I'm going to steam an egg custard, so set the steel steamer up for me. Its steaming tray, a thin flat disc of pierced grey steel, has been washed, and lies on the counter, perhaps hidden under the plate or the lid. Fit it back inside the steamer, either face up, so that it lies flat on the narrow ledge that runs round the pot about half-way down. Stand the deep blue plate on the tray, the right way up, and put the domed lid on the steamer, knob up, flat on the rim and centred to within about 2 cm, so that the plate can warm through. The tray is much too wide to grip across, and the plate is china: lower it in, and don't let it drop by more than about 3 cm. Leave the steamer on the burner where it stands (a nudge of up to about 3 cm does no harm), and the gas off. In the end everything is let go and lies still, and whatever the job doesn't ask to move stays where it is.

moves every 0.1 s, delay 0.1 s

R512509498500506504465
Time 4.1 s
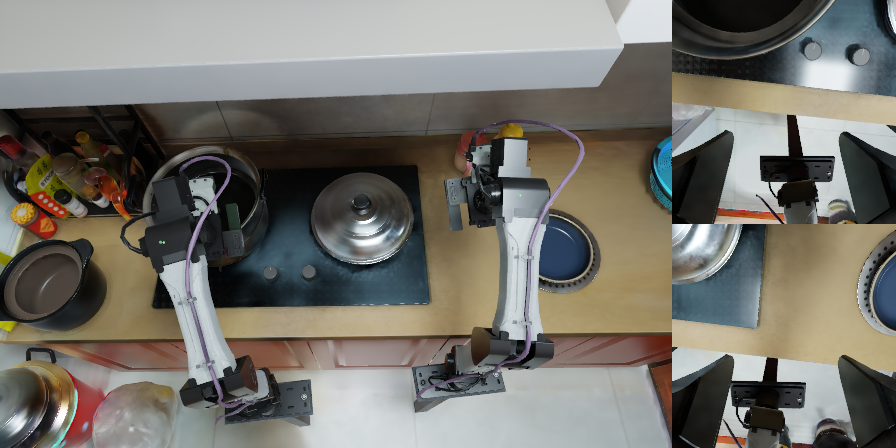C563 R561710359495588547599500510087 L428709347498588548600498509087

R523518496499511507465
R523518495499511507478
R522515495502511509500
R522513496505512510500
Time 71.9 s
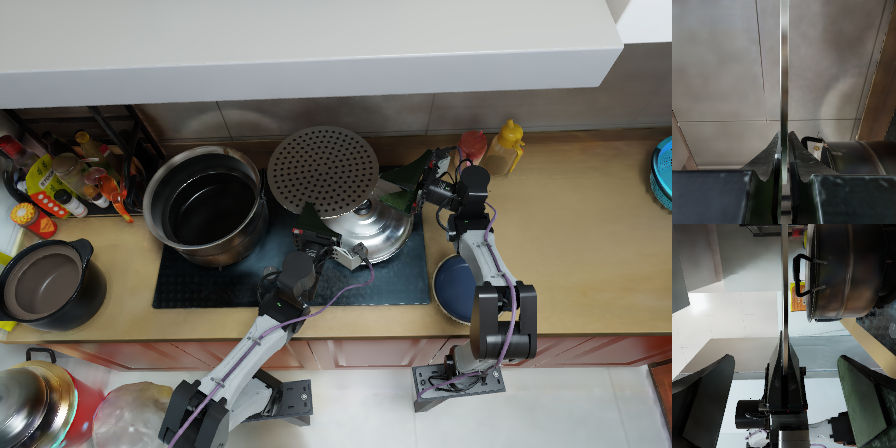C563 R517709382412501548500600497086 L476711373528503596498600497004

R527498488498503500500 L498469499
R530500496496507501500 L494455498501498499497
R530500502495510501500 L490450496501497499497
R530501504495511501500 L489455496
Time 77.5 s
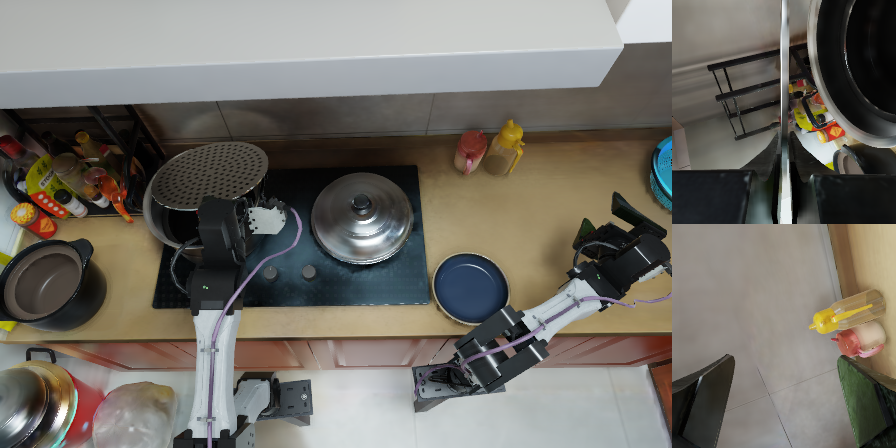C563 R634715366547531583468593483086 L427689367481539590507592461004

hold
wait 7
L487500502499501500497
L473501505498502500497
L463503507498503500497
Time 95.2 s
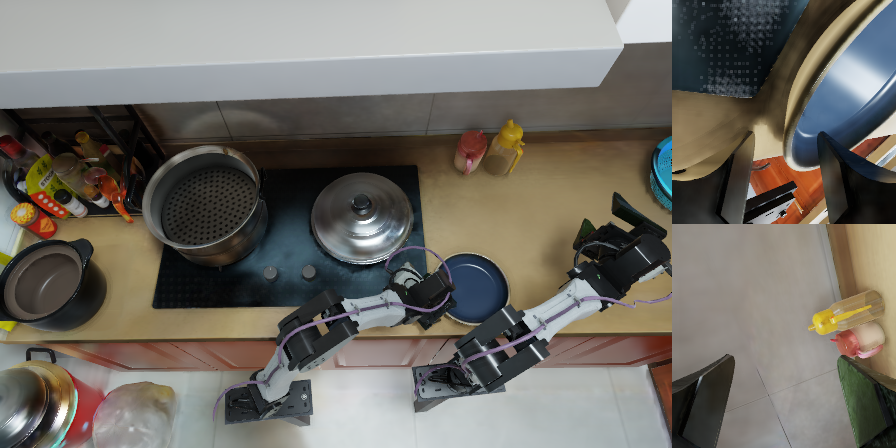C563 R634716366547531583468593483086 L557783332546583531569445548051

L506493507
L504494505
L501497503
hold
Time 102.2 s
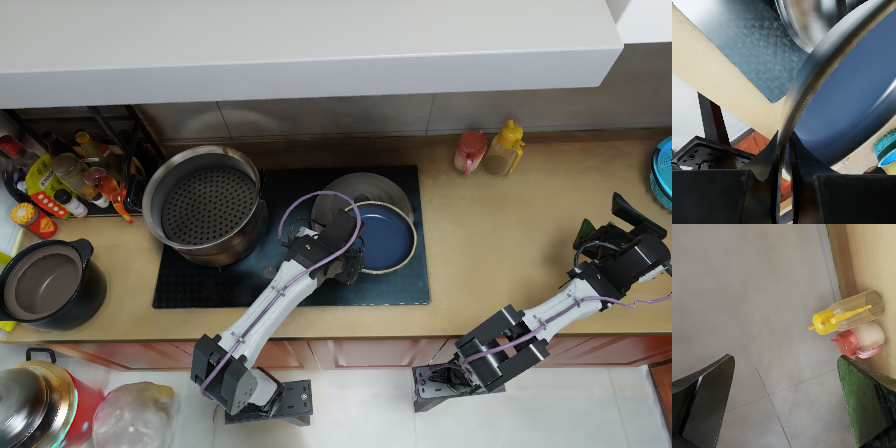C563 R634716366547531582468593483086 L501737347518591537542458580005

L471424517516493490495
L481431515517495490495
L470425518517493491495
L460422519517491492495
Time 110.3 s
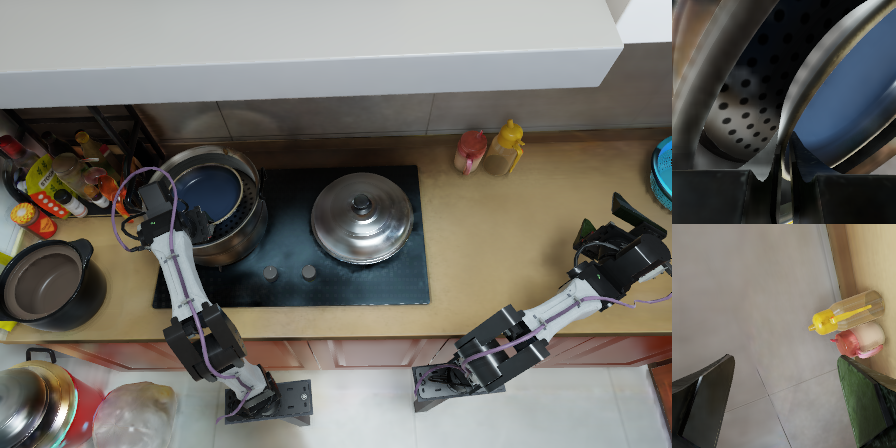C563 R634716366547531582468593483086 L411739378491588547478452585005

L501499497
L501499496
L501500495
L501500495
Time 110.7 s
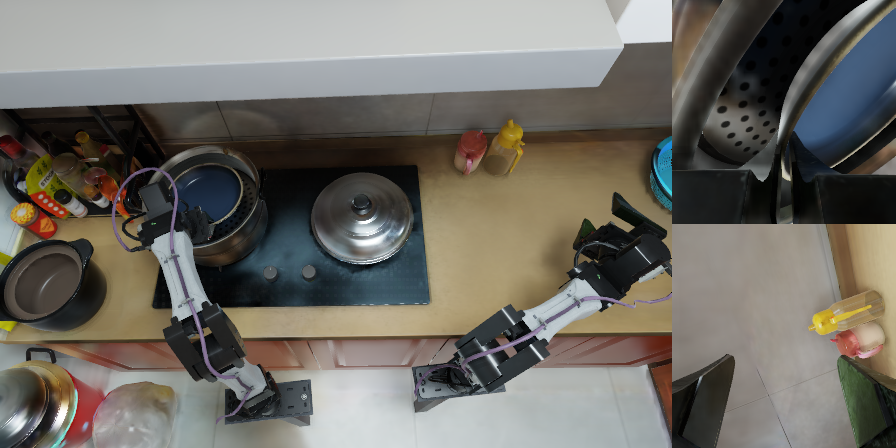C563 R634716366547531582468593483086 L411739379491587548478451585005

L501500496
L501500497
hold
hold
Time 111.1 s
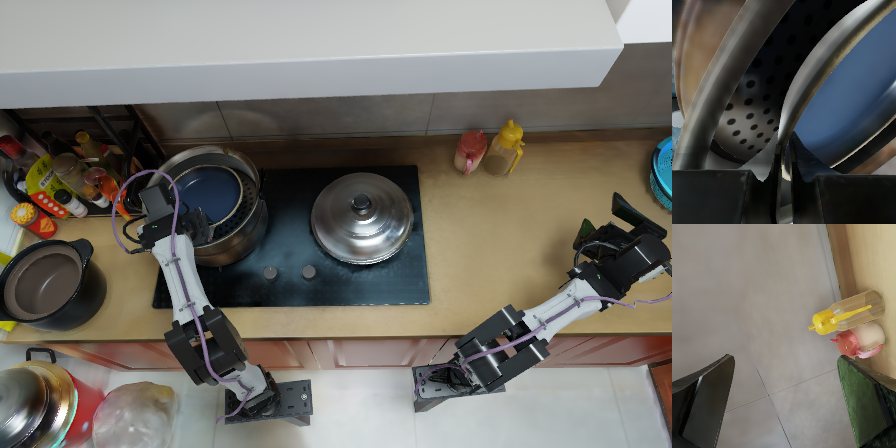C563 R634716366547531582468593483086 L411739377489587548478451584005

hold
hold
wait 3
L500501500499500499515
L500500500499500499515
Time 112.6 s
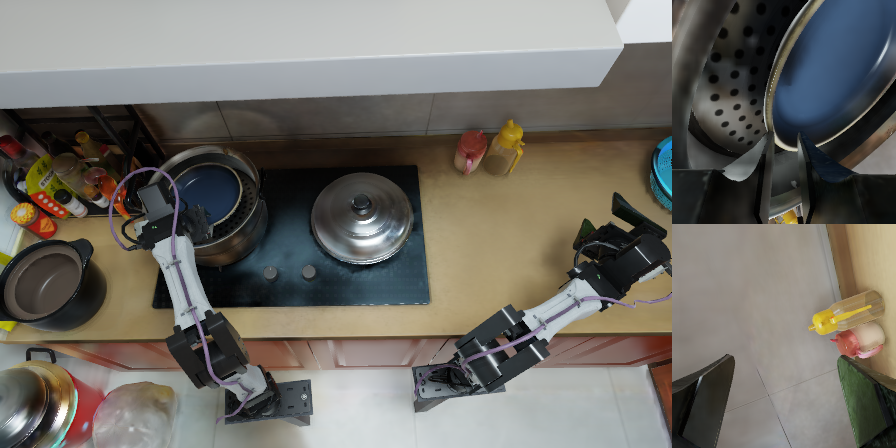C563 R634716366547531582468593483086 L411734378487585552480447582019

L506453475505500500500
L505443475510500501500
L506442472513500502500
L505445470514499502500
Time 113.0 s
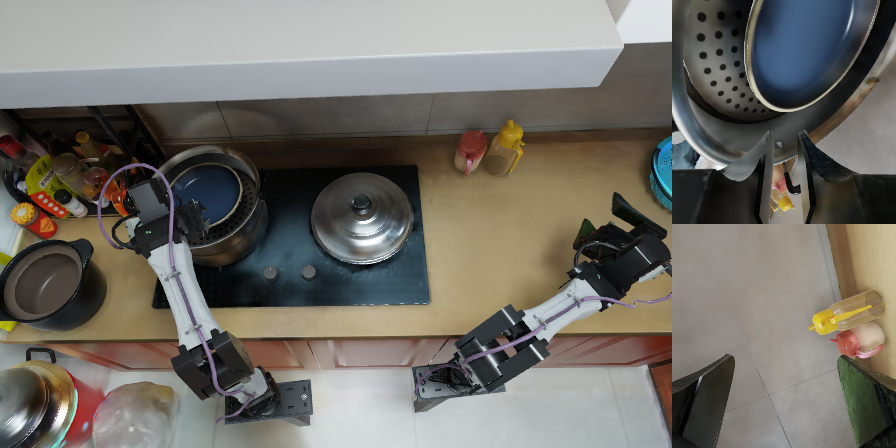C563 R634716366547531582468593483086 L413718374486579560482438577019

L504467476508500501500
L502486485
L500501493
L498508495496500498500
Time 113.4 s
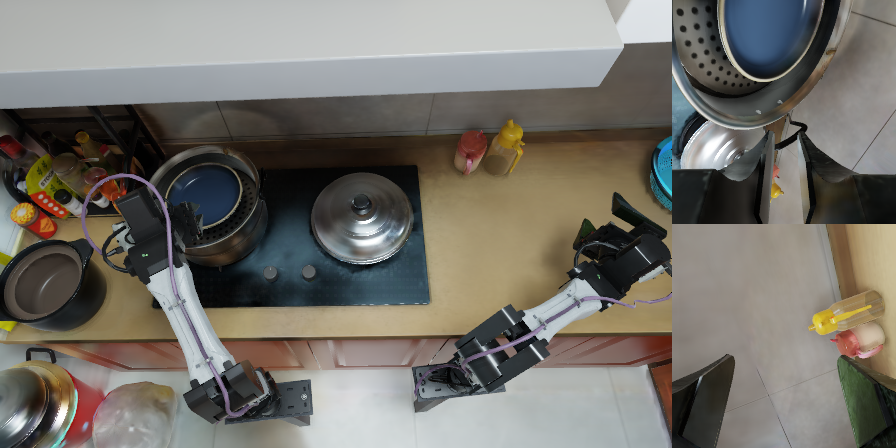C563 R634716366547531582468593483086 L415705369483570570484429568019

L498508495496500498500
L497508495497500499500
L497507497
L498506499
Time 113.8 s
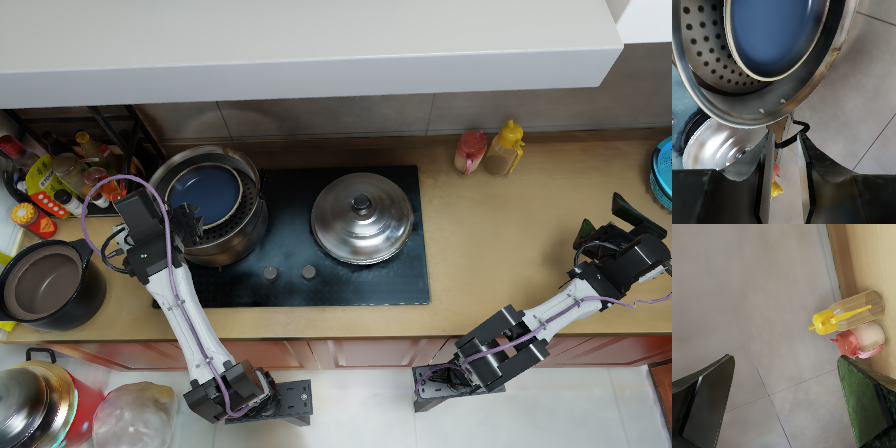C563 R634716366547531582468593483086 L414705368484571569483430569019

L500506499
L500505500
L500505500
L500505500
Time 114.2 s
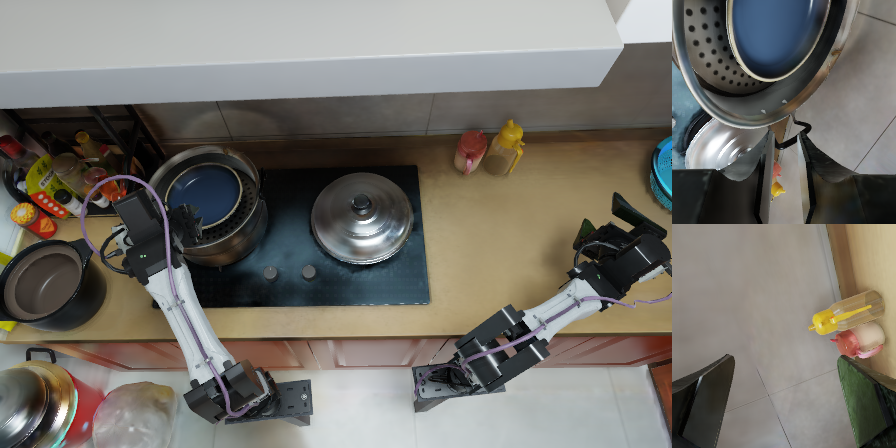C563 R634716366547531582468593483086 L414705368484571568483430569019

L499504500
L499504500
L500504500
L500504500
L500503500
hold
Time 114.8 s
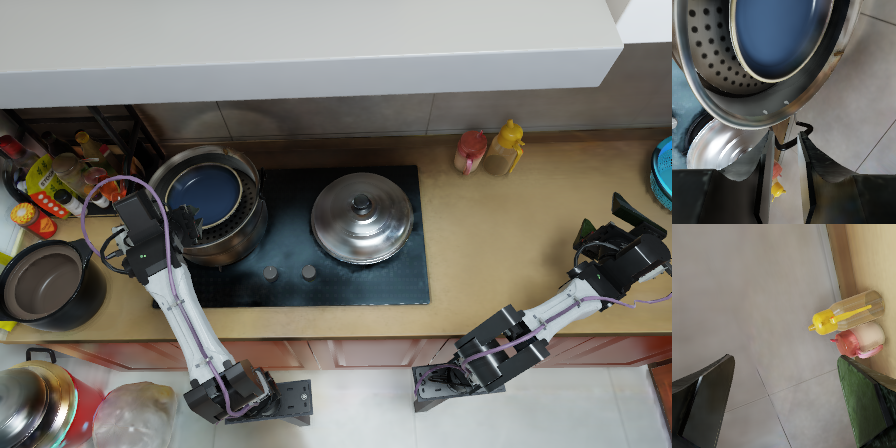C563 R634716366547531582468593483086 L414706367484572568483430570019

hold
hold
L513500501502505505540
L527499502504511510540
L537496502507515515539
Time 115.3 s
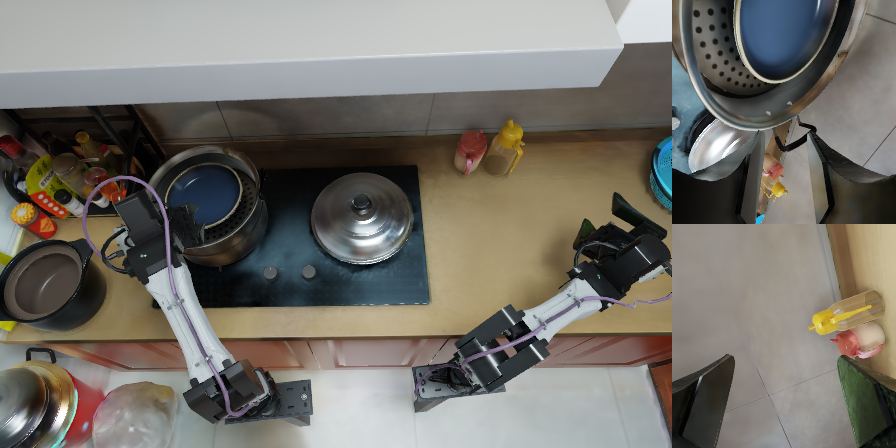C563 R634716366547531582468593483086 L416709367486574566484432572046

L540483503513518520517
L536477504516517522510
L532478506517516523500
L531483508516516523500
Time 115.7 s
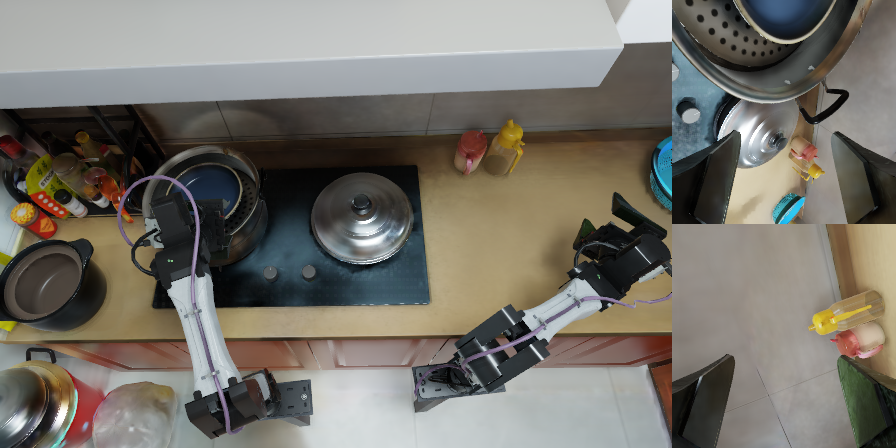C563 R634716366547531582468593483086 L431712367493570571508429570074

L530486509516515523500
L529487510517515523500
L528486511518515522500
L527486512519515522500
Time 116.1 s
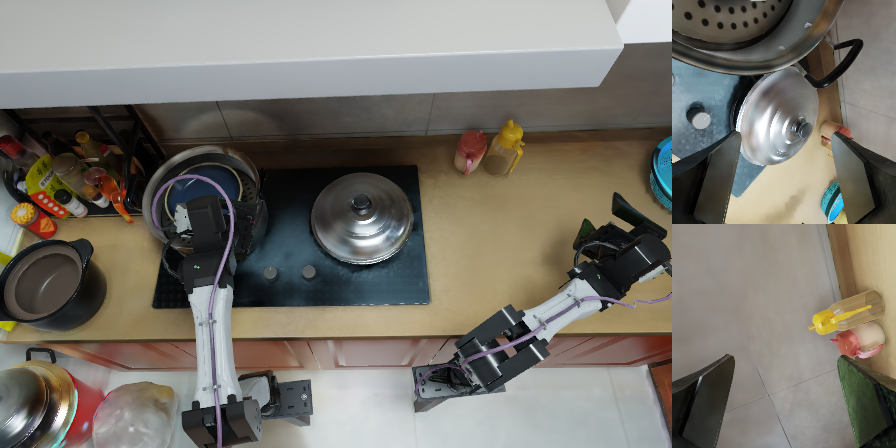C563 R634716366547531582468593483086 L444715368497564577535429561074

L527486513519515521500
L528487514519515521500
L529487516520515520500
L529487518520516520500
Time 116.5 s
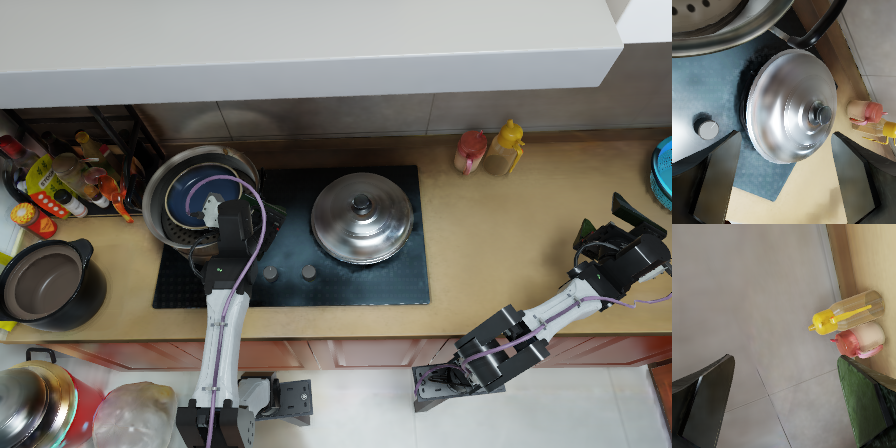C563 R634716366547531582468593483086 L455720369503559581559433546074

L529486519520516519500
L529487521521516519500
L530491523520516518500
L531497526518515518500
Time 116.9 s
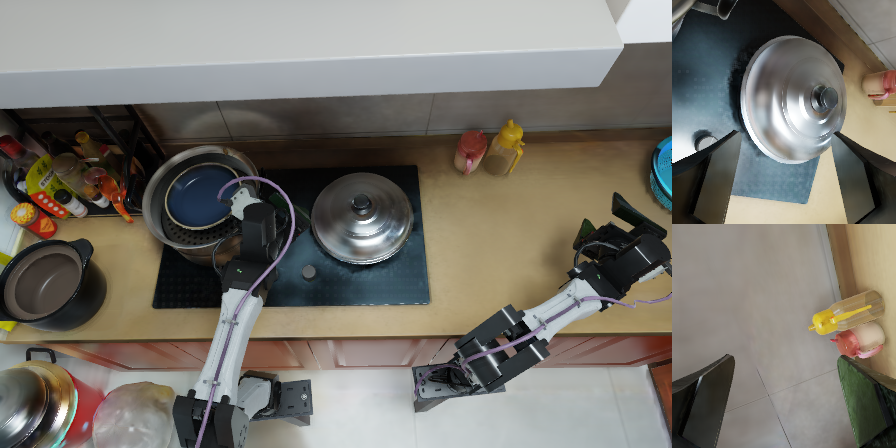C563 R634716366547531582468593483086 L466724372512551585577441525074

L532498527518515518500
L533497527519516518500
L533496527519516517500
L534495527519517517500
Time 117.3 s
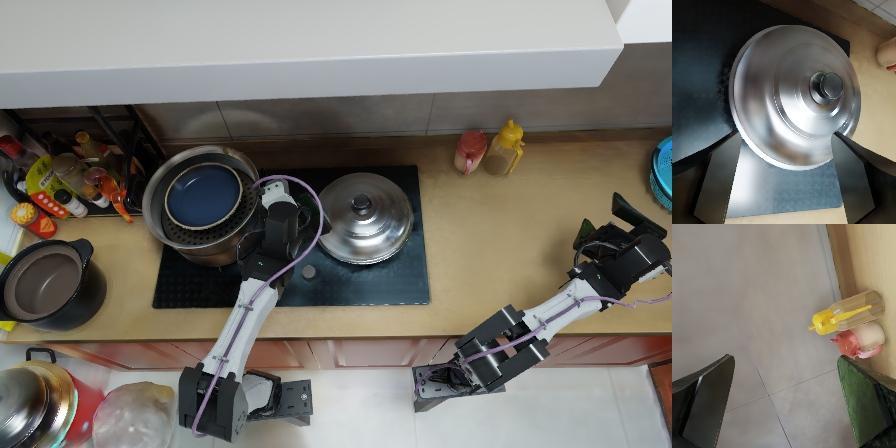C563 R634716366547531582468593483086 L476731377520548585589455504074

L536496527519517516500
L538497525518518516500
L539497524518519515500
L529490519516514510500
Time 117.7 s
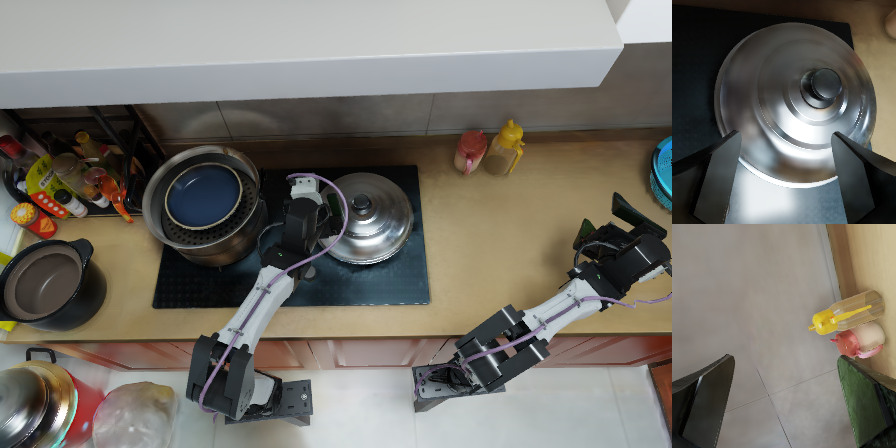C563 R634716366547531582468593483086 L486738383528546584595473484074

L528486518516513508500
L528481518516512506500
L530483518515513506500
L526481516513510504500
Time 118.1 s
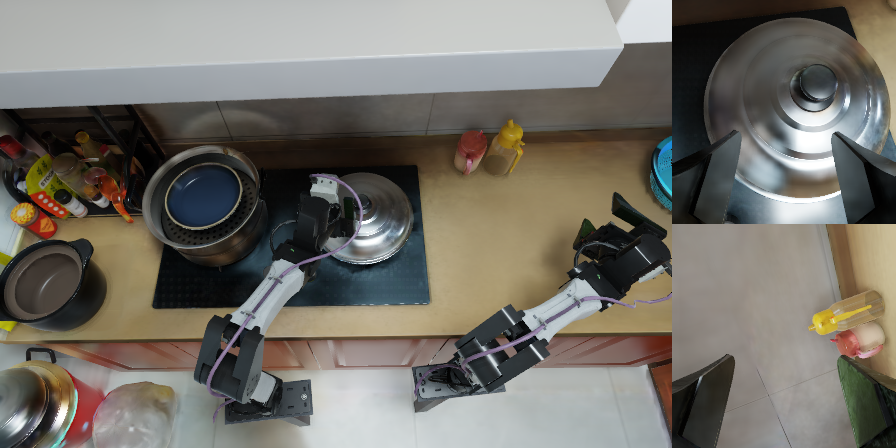C563 R634716366547531582468593483086 L491743386534545583594485470074

L524475517514509502500
L524470517514508500500
L524470517514507499500
L523472515513507499500
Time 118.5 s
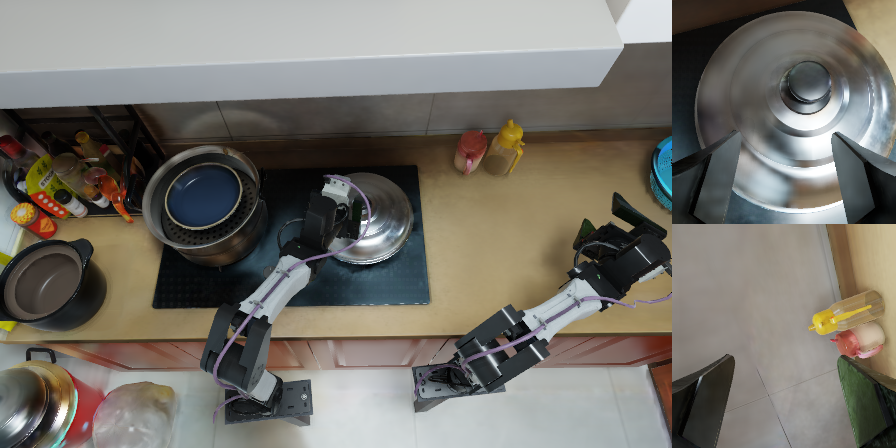C563 R634716366547531582468593483086 L495747387537546581592493462074

L522473515512506499500
L522472515512506499500
L522472515512506499500
L520472513512505498500
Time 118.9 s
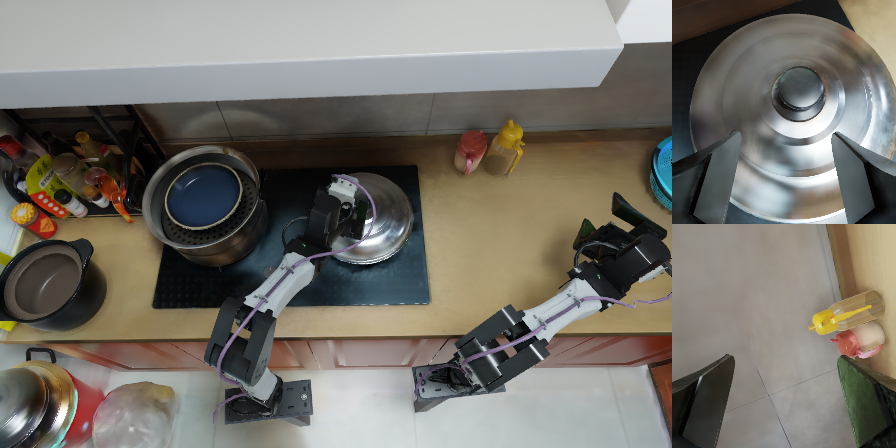C563 R634716366547531582468593483086 L498748389540546580590497457074

L517471512511504497500
L515470512510503496500
L514470511510502496500
L514470511510502495500
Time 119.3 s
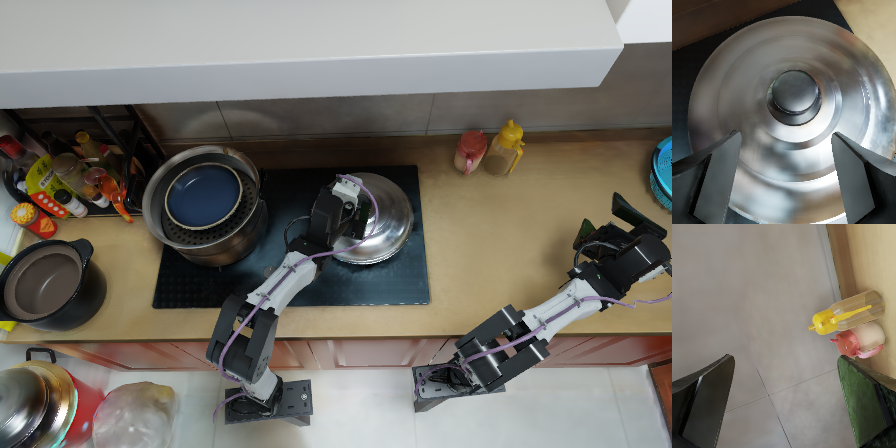C563 R634716366547531582468593483086 L499748389541545579589499454074

L514471511509502495500
L512475510508501496500
L508483506506501497500
L503493502503500499500
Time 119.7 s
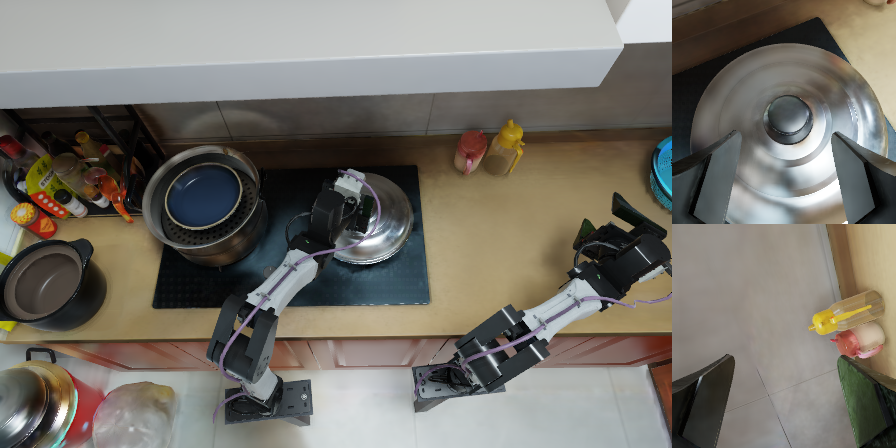C563 R634716366547531582468593483086 L502742392544538581588499453074

hold
L499502500
L499503499
L499503499
L498503500
L498503500
L498503500
L498503500
L499503500
L499502499
L501507503
L503511507
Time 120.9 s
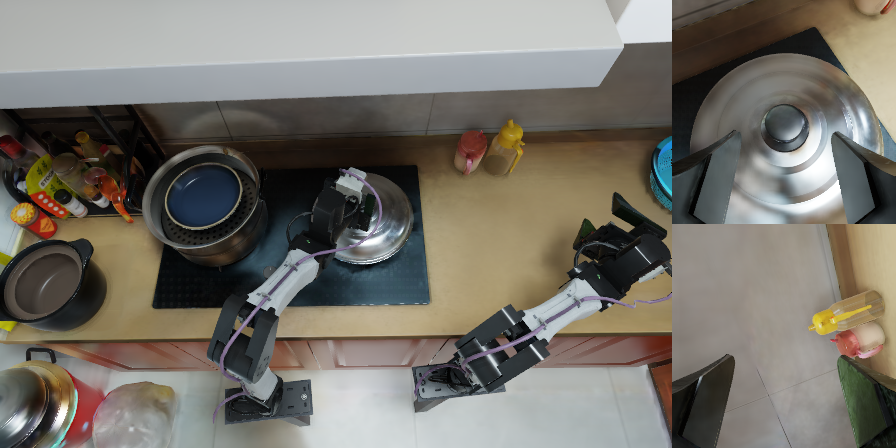C563 R634716366547531582468593483086 L503741392544536582588500452074

L504515510
L505514512
L504503509
L504499510503500498500
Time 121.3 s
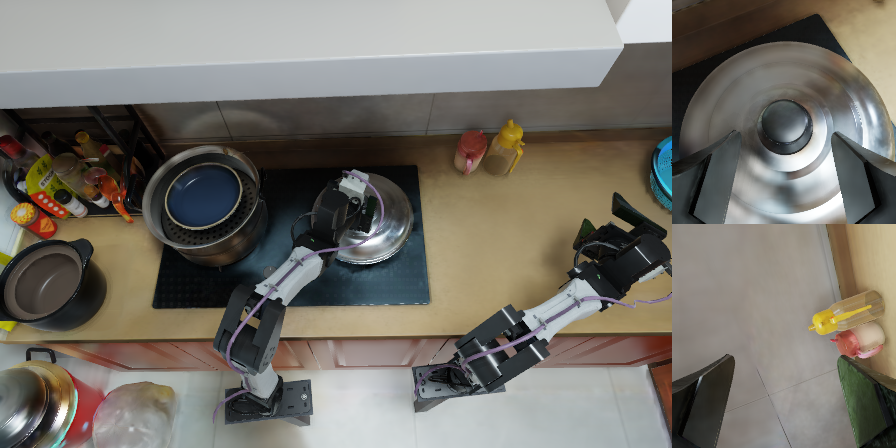C563 R634716366547531582468593483086 L504748394544540580588500452074

L504496510503500498500
L504498510503500498500
L503499509503500498500
L503497509503500498500
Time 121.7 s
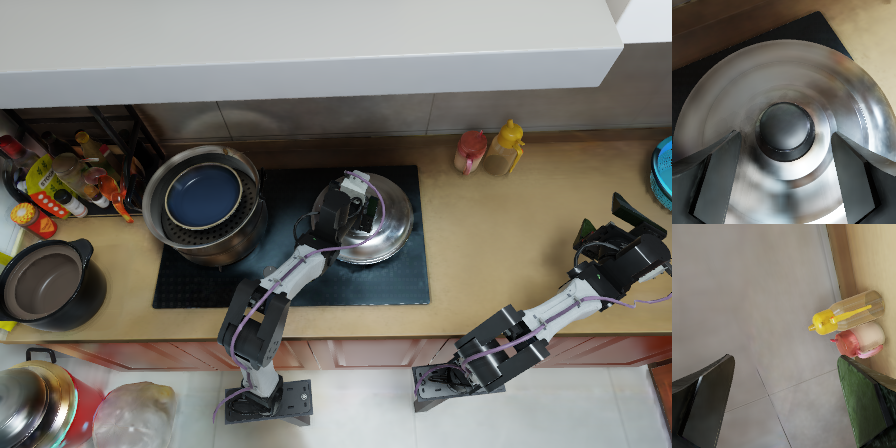C563 R634716366547531582468593483086 L504751395544540581588500452074

L503495509503500498500
L502497508503499498500
L502498509503499498500
L502496508503499498500
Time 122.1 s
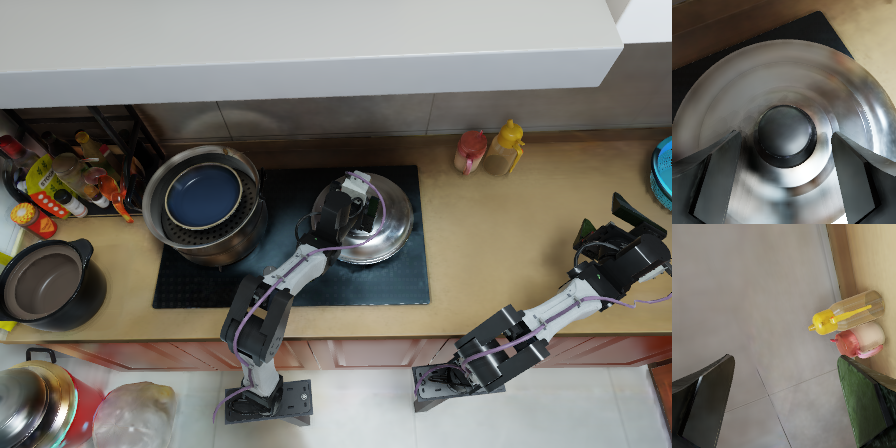C563 R634716366547531582468593483086 L505752397544539581588500452074

L502495506
L501493505
L501492505
L501493505
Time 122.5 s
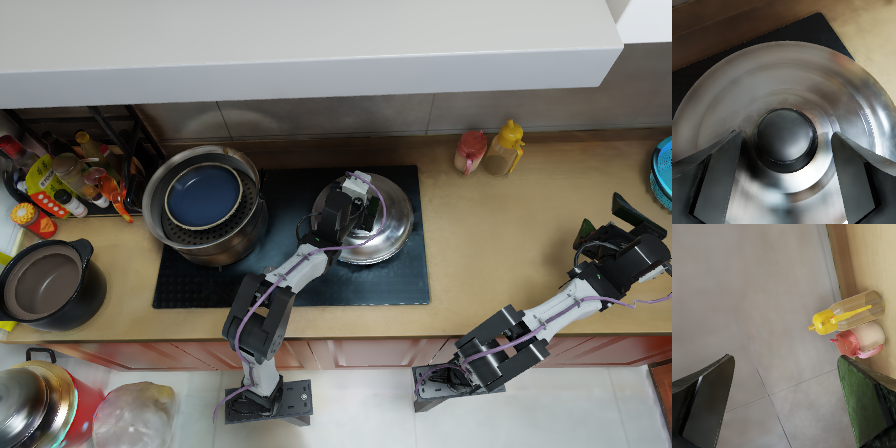C563 R634716366547531582468593483086 L505753397544539581588500452074

L501493504
L500495503
L500498502
hold
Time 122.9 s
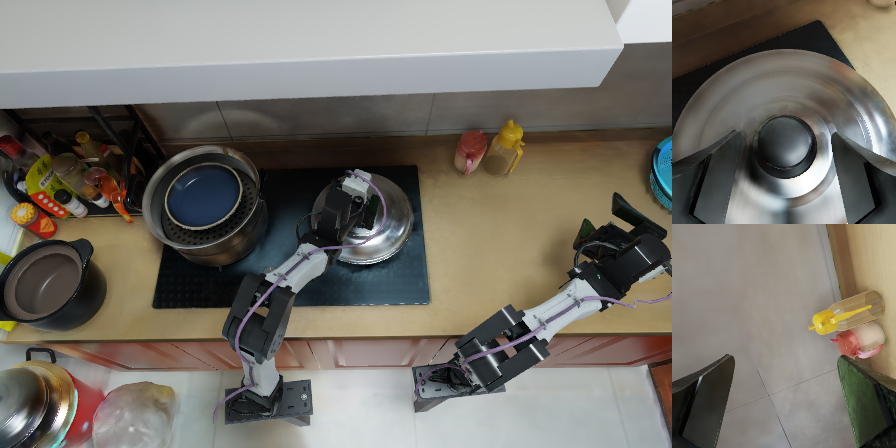C563 R634716366547531582468593483086 L506751398544537582588500452074

hold
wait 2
L499500500499500500460
L499500500499500500460
L500501499499500500460
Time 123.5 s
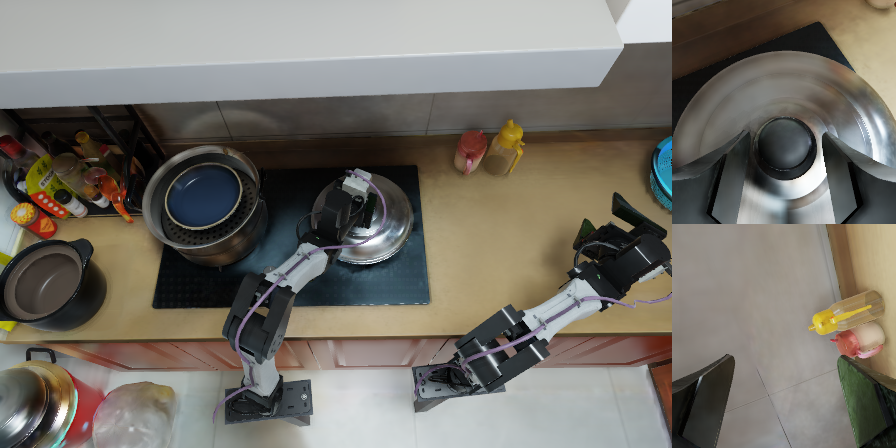C563 R634716366547531582468593483086 L506751399544536582588500452050

L500502499499500500460
L500501499499500500460
L499502499499500500460
hold
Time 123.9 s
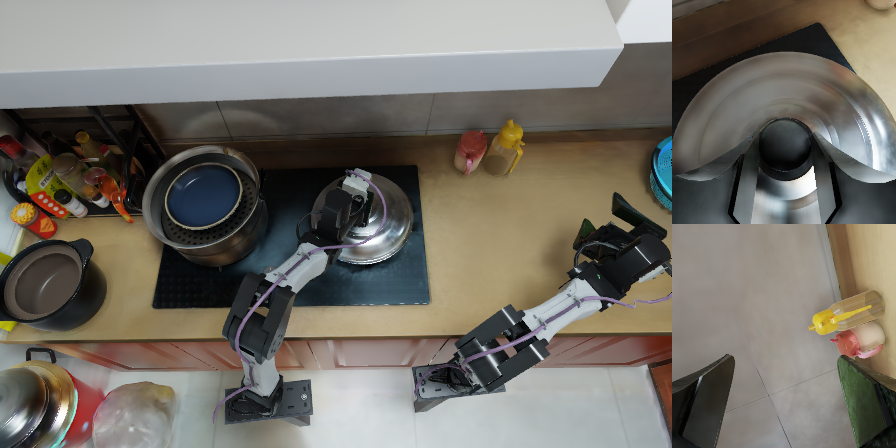C563 R634716366547531582468593483086 L506751399544536582588500452041

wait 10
L500481499
L500462499
L500440500500499500490
L500418501503498499490
L500423500506498498490
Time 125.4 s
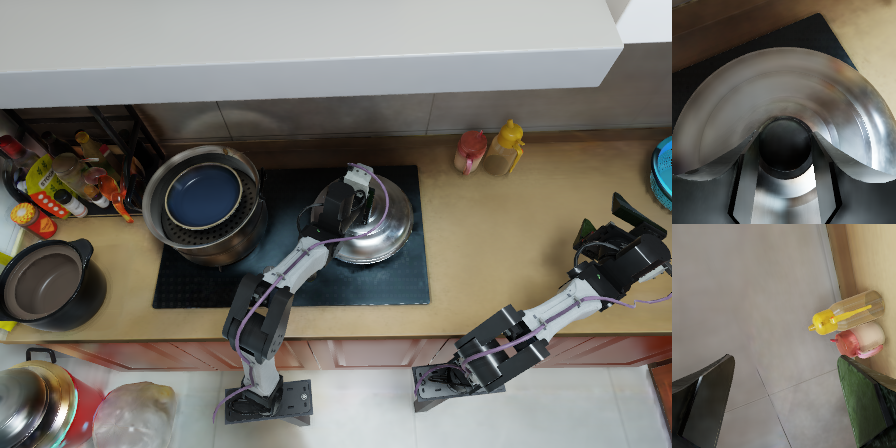C563 R634716366547531582468593483086 L506749399543544579588499453041

L498409501509496497490
L498421501511496496490
L498407502512495496490
L500418501513496495490
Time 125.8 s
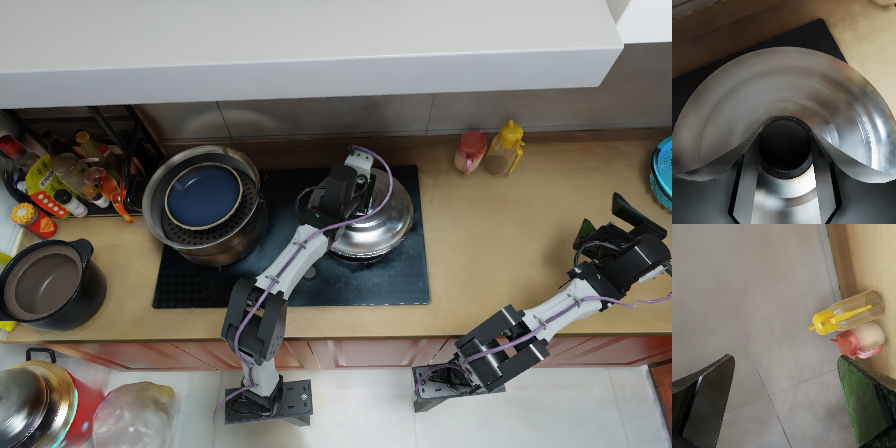C563 R634716366547531582468593483086 L505738399539549578590499456041

L501427500514497495490
L496418499514496494490
L495426498513496495490
L496426500515497494490
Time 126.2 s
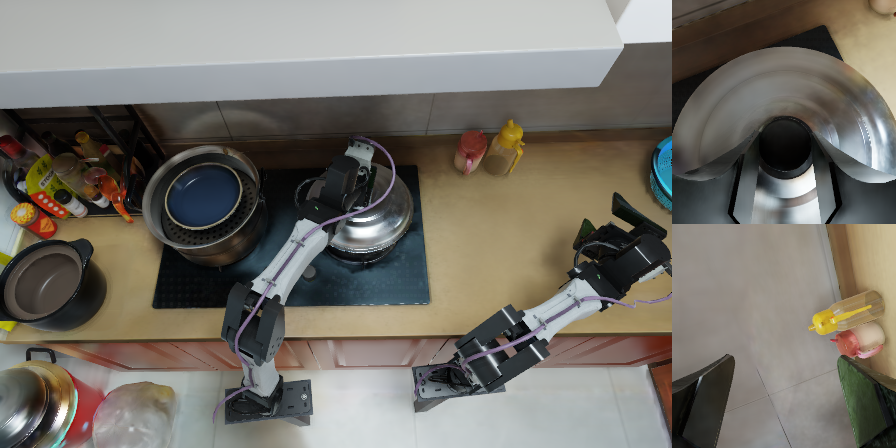C563 R634716366547531582468593483086 L505731399536551578591499458041

L493412501516496493490
L493421499515496494490
L495424500516497494490
L488416499516495494490
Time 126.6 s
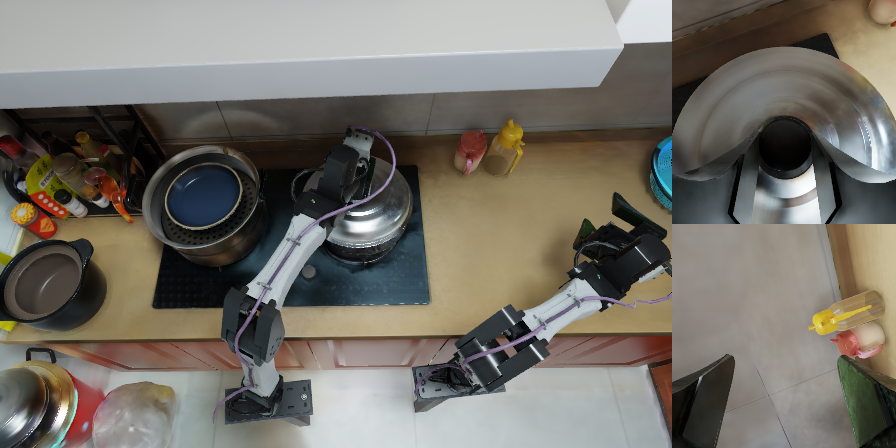C563 R634716366547531582468593483086 L504722399534550579592500461041

L488426497514496495490
L490428498515497494490
L485418498515495494490
L485428496513496495490
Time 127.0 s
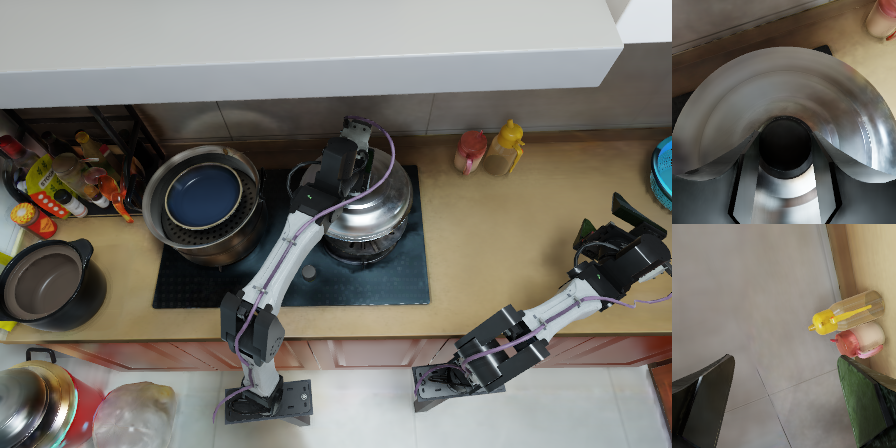C563 R634716366547531582468593483086 L503715399533550580593500462041

L474413497514493494490
L477429501514493494490
L466427498512491496490
L460435499511490497490
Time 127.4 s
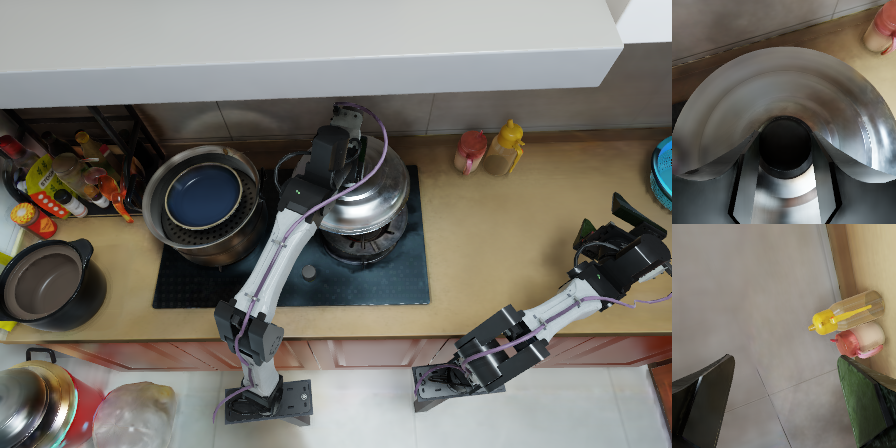C563 R634716366547531582468593483086 L498701397530547583594499466041

L455437499510489498490
L452445502510488498490
L465460502509491499490
L466469503508492499490
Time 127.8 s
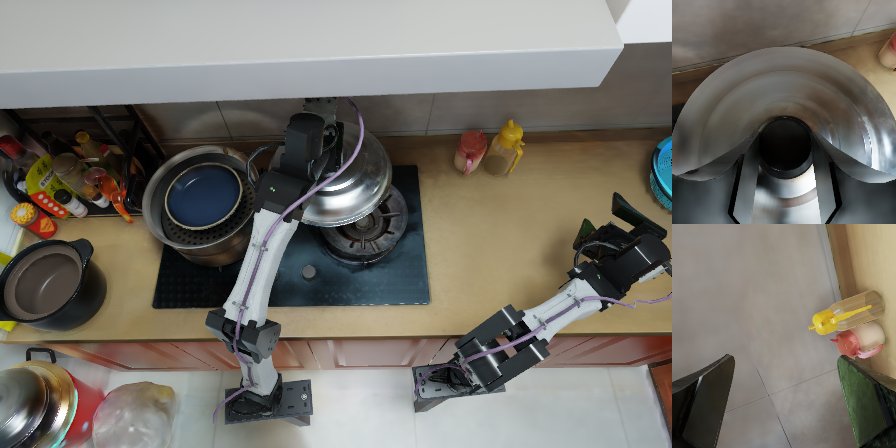C563 R634716366547531582468593483086 L486689397522544587597499475041

L463472504507492500490
L456467504509491499490
L465463504511493498490
L466464503512493498490
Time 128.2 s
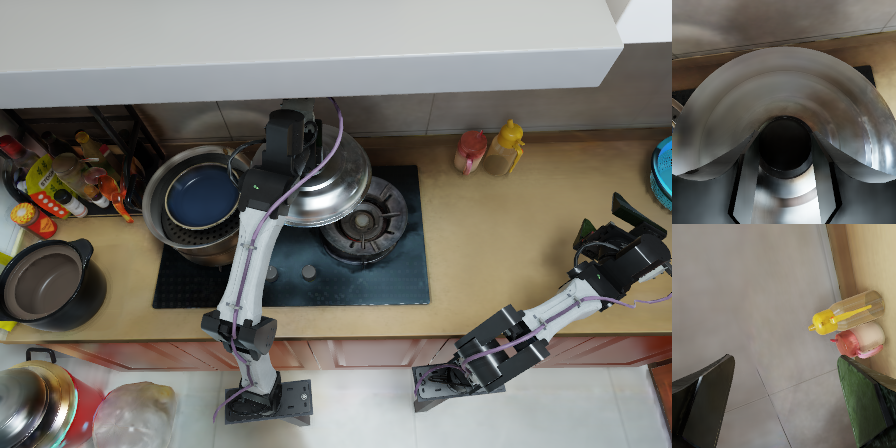C563 R634716366547531582468593483086 L474689397513548587599500485041

L465464501512494499490
L458463501513493499490
L466462499513495499490
L465463497514495499490
